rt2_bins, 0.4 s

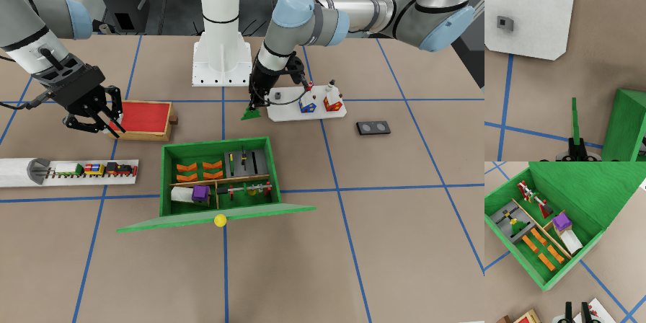R 504 -259 252, 22 26 -94, 76 -65 -1, 15. L 349 94 144, 4 -20 -98, 98 20 0, 6. Camera 804 7 707, -41 7 -91, 6 100 5

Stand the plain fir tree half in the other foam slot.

0 128 128 128 128 128 128 210 149 129 149 128 128 73 255
